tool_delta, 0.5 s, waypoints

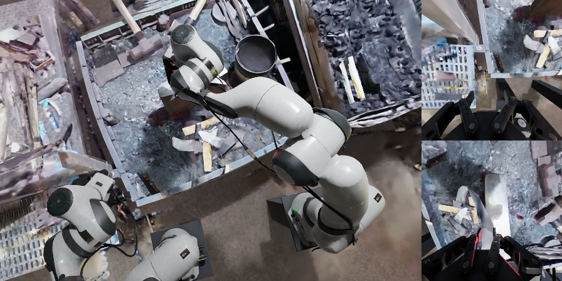R -72 999 440, 2 100 2, -25 -2 97, 32. L -357 975 -53, 3 100 -5, 94 -1 34, 81. Camera 1304, 0 98 18, 100 0 0

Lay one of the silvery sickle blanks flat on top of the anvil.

R519547526502503481468 L570591541503506561499
